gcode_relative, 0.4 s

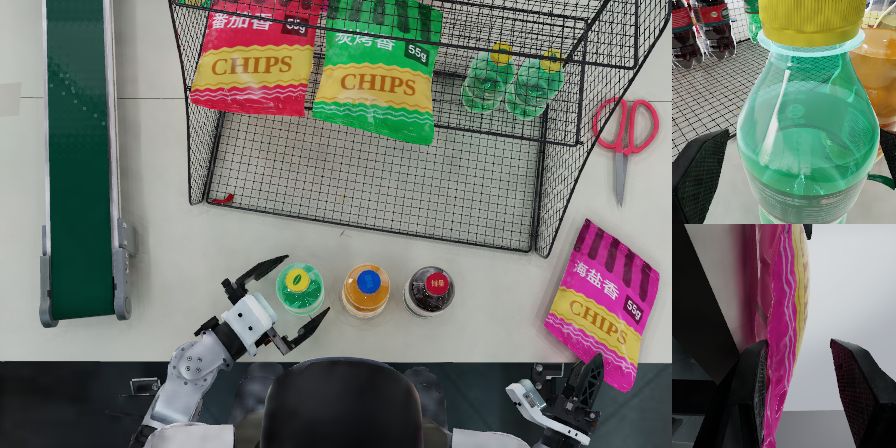R 117 -343 28, 91 -41 1, -2 0 100, 33. L 201 53 89, 64 -75 -20, -77 -64 -4, 83. Camera 79 7 995, 22 1 -97, 3 -100 0

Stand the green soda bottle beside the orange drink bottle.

T1 G91 G1 X0.1 Y0.1 Z0.1 A0.0 B0.0 C0.0 S33.0
T2 G91 G1 X-0.5 Y-0.1 Z0.0 A0.0 B0.3 C-0.4 S83.7
